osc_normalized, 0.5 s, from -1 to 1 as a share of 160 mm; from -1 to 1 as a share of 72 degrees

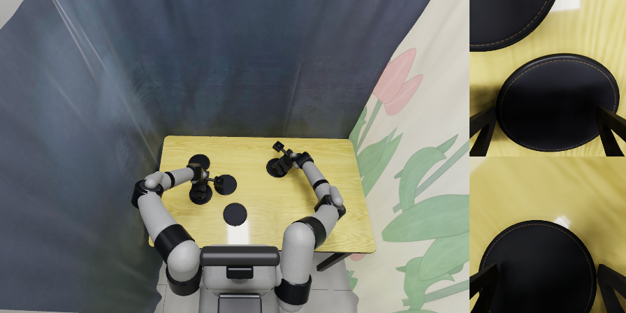R 567 -204 20, 29 44 -85, 75 -66 -8, 90. L 423 182 16, -9 1 -100, -99 8 9, 89. Camera -124 1 1249, 51 1 -86, 0 -100 -1

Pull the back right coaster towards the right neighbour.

[-0.259, 0.226, 0.005, 0.000, 0.001, 0.000, -0.98, -0.441, 0.037, 0.001, 0.001, 0.002, 0.002, -0.98]
